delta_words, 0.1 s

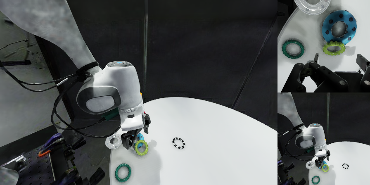R 2 403 300, 16 99 4, 64 -13 76, 88. Camera 473, -1 48 88, 100 1 0

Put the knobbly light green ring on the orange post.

R right 5 up 1 away 3 cw 1
